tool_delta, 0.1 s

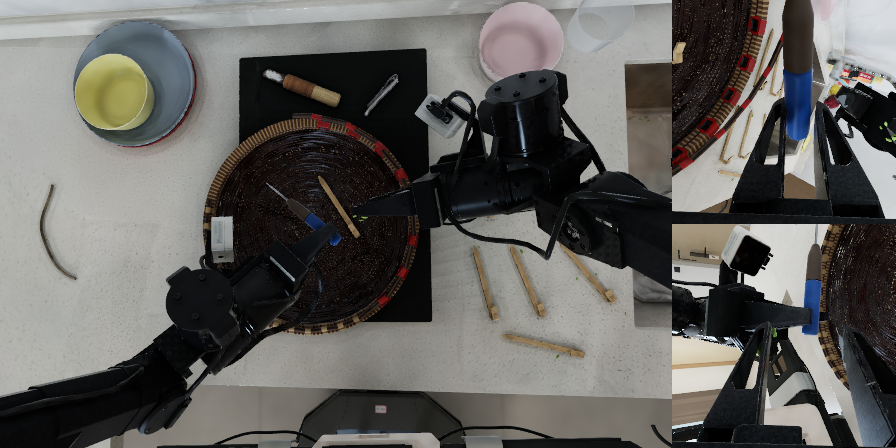R -7 507 48, -93 34 -11, 30 91 27, 42. L -66 541 14, 62 47 63, 26 -88 40, 14. Camera 706, -10 99 5, 100 10 0

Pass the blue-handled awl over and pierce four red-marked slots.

R499508513502497502499 L494502500498497503486
